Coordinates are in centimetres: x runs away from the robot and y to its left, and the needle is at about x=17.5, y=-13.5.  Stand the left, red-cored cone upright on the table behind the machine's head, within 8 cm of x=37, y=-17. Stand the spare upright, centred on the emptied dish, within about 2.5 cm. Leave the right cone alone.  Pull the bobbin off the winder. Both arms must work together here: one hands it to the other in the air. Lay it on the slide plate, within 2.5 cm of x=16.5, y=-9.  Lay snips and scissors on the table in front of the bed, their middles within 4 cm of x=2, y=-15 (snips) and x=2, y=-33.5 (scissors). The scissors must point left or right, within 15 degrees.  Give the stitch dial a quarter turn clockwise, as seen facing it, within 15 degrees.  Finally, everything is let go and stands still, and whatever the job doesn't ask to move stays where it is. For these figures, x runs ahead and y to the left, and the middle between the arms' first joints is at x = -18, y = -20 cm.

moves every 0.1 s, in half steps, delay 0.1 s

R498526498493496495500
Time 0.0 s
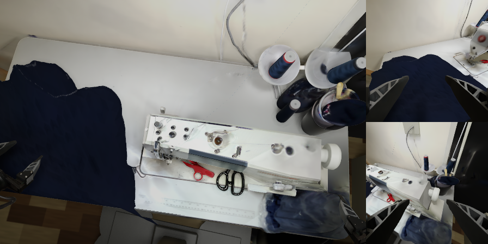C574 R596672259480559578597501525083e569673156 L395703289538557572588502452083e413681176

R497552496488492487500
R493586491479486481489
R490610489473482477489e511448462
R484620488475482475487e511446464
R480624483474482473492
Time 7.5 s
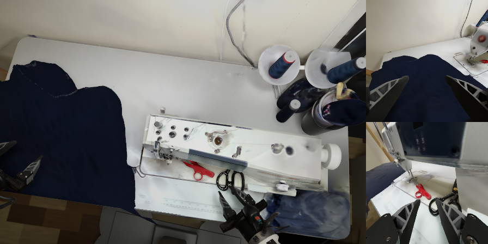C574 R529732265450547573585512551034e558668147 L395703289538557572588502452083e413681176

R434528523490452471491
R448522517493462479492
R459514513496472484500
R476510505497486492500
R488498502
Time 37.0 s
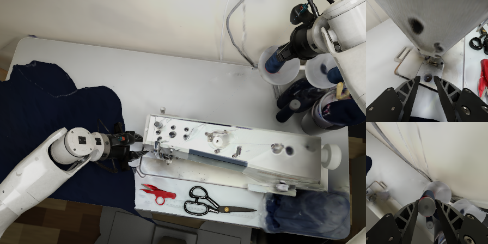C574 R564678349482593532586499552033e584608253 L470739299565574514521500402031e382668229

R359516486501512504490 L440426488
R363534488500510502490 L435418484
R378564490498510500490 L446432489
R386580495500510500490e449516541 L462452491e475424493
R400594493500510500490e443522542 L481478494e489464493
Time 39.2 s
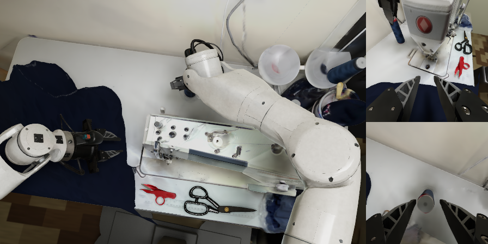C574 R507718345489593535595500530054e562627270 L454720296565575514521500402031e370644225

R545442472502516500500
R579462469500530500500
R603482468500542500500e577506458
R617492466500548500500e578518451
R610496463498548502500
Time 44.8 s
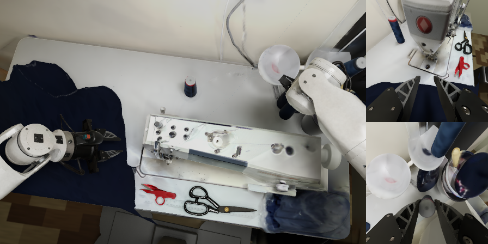C574 R583702326525593527575499434031e598625241 L454720296565575514521500402031e370644225

R484380534504484499490
R478392561504478501490
R478436594502478502490
R480476620502480500490
R484508607500484500490e430518578
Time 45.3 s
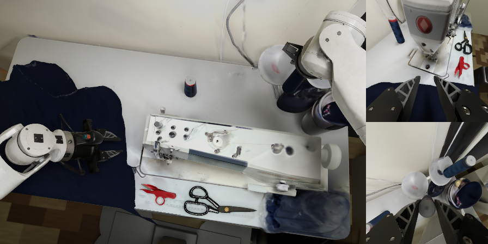C574 R578679341519593532586500449031e593618247 L454720296565575514521500402031e370644225

R488518590500488500490e434524565
R493528555500494502490
R495530527
R502530514
R495530511
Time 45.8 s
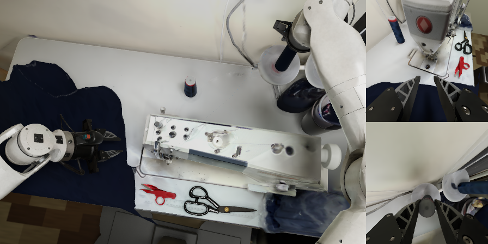C574 R575684358517592534590500456031e580622260 L454720296565575514521500402031e370644225

R499520504500500500524
R500510500500500500524
R500504500500500500516
hold
hold
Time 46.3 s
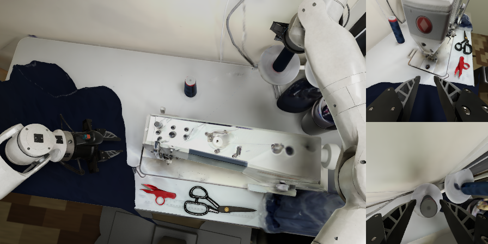C574 R575687359517592534590500456054e579623261 L454720296565575514521500402031e370644225

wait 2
R495476491
R492452483
R486428470
R482420456
R482430458
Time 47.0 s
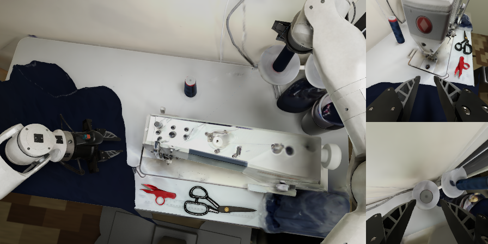C574 R573678353517593533590499456054e583620258 L454720296565575514521500402031e370644225

R485442464
R491468479
R496486497
R498496500
hold
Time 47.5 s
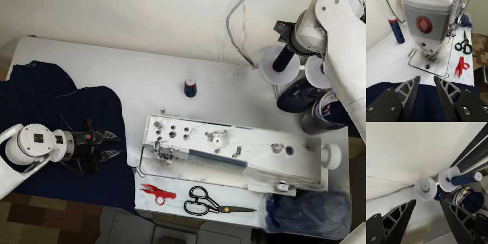C574 R571669347517592534590500456054e587616253 L454720296565575514521500402031e370644225

hold
hold
hold
hold
hold
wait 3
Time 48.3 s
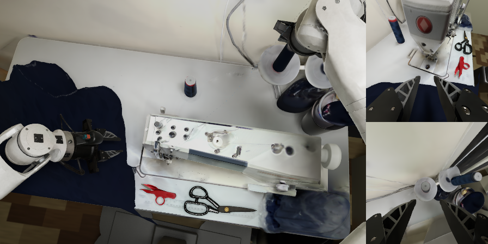C574 R571669347517592534590500456054e587616253 L454720296565575514521500402031e370644225

hold
hold
hold
hold
hold
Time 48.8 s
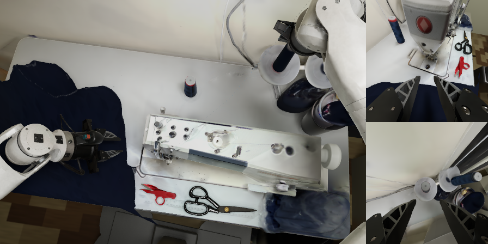C574 R571669347517592534590500456054e587616253 L454720296565575514521500402031e370644225

hold
hold
hold
hold
hold
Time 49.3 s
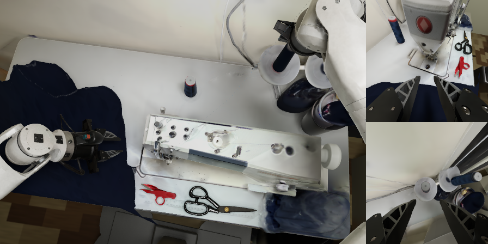C574 R571669347517592534590500456054e587616253 L454720296565575514521500402031e370644225

done
